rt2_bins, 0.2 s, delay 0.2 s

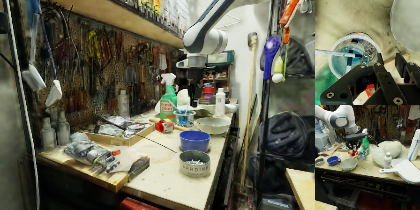R 517 -304 115, 3 3 -100, -56 83 1, 26. Camera 316 479 253, 44 -88 -17, -90 -44 -2

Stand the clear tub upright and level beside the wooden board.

0 131 131 127 125 126 134 181
